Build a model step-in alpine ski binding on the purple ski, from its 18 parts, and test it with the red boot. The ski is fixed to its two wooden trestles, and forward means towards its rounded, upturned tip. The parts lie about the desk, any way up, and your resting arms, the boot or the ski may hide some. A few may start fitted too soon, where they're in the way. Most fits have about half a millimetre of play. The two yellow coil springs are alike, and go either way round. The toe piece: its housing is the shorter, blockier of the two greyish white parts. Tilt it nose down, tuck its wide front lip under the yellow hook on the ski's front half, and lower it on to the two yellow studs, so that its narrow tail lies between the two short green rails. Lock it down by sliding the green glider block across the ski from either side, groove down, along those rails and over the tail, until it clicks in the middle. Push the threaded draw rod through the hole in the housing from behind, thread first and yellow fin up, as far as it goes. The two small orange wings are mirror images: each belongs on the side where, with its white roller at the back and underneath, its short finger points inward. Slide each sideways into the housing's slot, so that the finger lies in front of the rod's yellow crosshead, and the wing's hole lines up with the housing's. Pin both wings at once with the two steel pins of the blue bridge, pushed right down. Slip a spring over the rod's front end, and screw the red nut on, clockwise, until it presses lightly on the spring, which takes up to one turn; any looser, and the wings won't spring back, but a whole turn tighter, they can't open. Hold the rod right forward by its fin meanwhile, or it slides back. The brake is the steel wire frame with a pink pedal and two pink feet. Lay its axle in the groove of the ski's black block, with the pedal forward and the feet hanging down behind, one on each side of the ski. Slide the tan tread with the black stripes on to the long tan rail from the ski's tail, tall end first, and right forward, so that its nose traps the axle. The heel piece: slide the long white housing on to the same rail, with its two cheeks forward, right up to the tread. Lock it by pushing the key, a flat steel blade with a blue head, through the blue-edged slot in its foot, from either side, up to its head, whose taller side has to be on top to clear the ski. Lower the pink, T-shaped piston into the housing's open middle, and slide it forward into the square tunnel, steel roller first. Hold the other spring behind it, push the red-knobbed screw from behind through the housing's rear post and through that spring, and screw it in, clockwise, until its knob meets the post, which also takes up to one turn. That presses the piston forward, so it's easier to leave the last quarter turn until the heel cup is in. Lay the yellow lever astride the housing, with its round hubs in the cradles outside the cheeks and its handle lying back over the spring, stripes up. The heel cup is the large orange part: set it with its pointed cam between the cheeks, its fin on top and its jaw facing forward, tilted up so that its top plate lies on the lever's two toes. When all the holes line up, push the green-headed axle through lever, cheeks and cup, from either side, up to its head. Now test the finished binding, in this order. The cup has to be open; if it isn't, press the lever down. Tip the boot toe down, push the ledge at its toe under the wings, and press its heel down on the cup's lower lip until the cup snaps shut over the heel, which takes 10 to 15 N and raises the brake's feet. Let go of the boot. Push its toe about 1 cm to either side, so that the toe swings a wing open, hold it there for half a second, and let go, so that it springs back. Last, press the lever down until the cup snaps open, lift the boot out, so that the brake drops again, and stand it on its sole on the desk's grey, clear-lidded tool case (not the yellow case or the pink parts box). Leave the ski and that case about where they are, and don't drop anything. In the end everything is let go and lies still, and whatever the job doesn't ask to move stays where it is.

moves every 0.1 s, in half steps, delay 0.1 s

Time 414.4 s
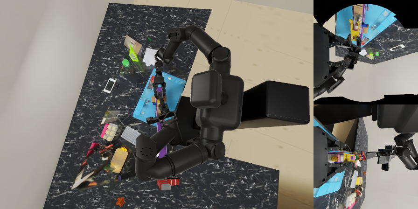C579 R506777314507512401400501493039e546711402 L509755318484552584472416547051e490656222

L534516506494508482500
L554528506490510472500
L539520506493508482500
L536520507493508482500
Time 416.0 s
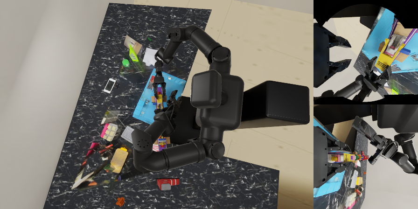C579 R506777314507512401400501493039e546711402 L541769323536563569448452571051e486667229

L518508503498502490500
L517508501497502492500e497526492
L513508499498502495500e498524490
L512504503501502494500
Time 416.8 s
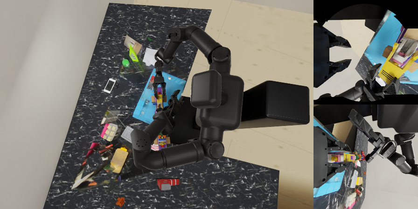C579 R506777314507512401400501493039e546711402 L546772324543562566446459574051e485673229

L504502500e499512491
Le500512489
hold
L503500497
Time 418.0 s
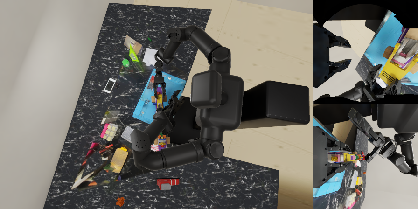C579 R506777315507512401400500493039e546711402 L546772324543562566447459574051e485674228

R504502506
R503506503
R503512503
R502514501
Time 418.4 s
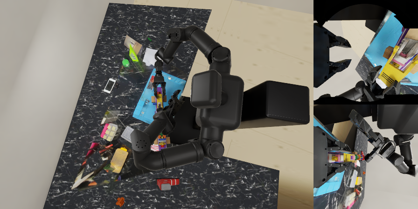C579 R506777315507511401400500493039e546712402 L546772324543562565447459574051e485674228

R503516497
R503516499
R503516499
R503516499
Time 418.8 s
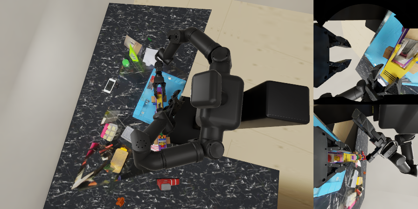C579 R506780315507511401400500493039e546715400 L546772324543562565447459574051e485674228

R503510499
R503510499
R502512501
R503512499
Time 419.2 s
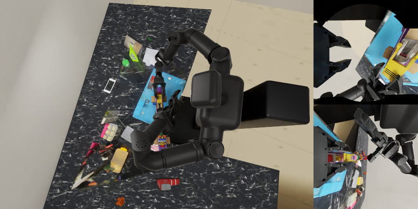C579 R506782315507511401400500493039e545716399 L546772324543562565447459574051e485674228

R503506499
hold
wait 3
R502506501
R500512500
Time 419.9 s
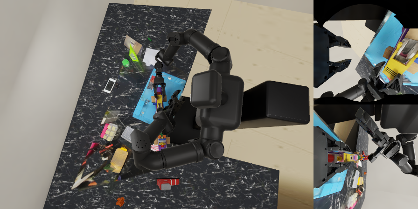C579 R506783315506511401400500493039e545717398 L546772324543562565447459574051e485674228

R501516498501500498500
R501514498
R500514500
R500508500
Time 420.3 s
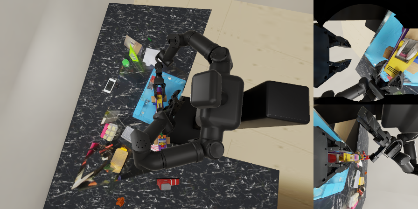C579 R506786315507512401400501493039e545719397 L546772324543562565447459574051e485674228

hold
hold
hold
R502502501500500500514
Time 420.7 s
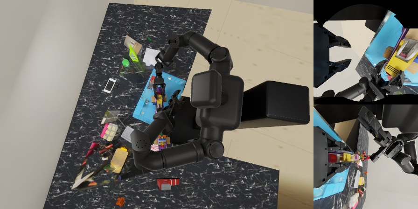C579 R506786315507511401400501493039e545720397 L546772324543562565447459574051e485674228

R502500501500500500509
R501500498500500500506
hold
hold
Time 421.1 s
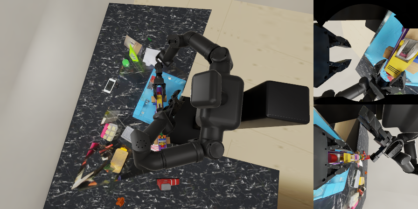C579 R506786315506511401400501494047e546720397 L546772324543562565447459574051e485674228

hold
R500496526
R499494554
R492496566
R495498557
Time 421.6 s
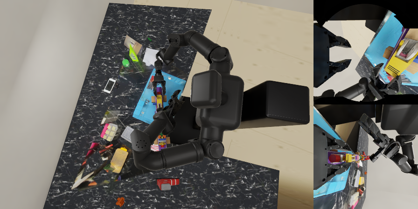C579 R506785323507511401400501493047e547719398 L546772324543562565447459574051e485674228

R496496544
R498500525
R498500521
R499498523
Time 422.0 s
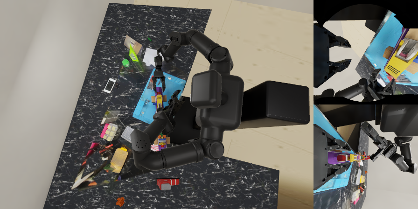C579 R505784329507511401400501493047e549719399 L546772324543562565447459574051e485674228

R496498524
R498500521
R498500519
R499500517
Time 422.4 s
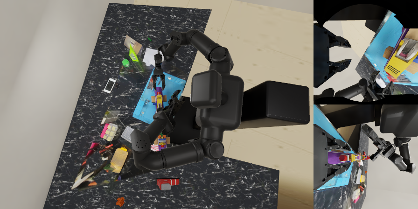C579 R505784333507511401400501493047e550719400 L546772324543562565447459574051e485674228

R497500516
R497500516
R499500513
R499500508
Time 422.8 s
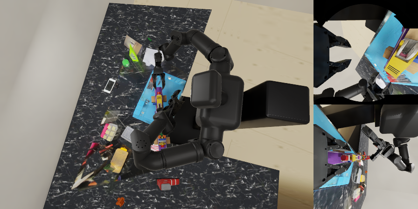C579 R505783335507511401400501493047e550720400 L546772324543562565447459574051e485674228

R500500504
R500502504
R500502504
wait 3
L486492477497498503523
L471486451493498506523
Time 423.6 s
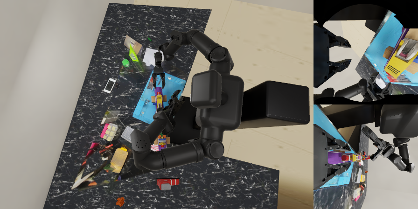C579 R505784335507511401400501493047e550720400 L546771322543563565446460574056e486672226

L460482440492496509517
L474486463495496507507
L475488461495498507500
L468486447493498510500
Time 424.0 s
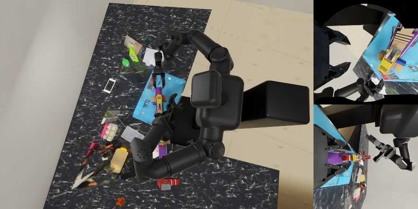C579 R505784335507511401400501493047e550720400 L540769312539568562447461575074e489664217

L460482440493496512500
L474488463495498507500
L473490462495496507500
L468490447492496509500
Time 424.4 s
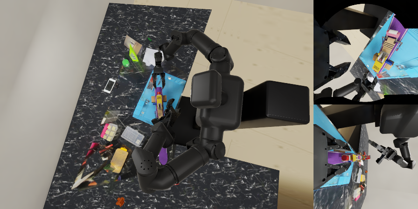C579 R505784336507511401400501494047e550720400 L535766302534573560448462576074e494657208

L461488438492496509500
L473492462495498507500
L471496461495496507500
L468496447493496510500
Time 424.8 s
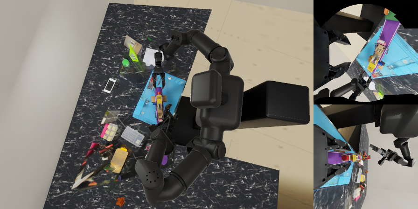C579 R505784336507511401400501494047e550720400 L529765291529577556448463577074e500651200

L461496438491494511500e546458469
L475496461495496507500e529468488
L472498460495498507500
L464498446492498508500
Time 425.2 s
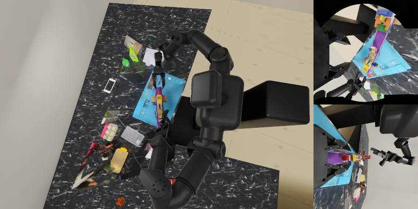C579 R505784336507511401400501494047e550720400 L524765281524581553449464578074e507645195

L455498437491494511500
L469498461494494508500
L472498460495496507500e523470503
L466500447494498508500e527462509
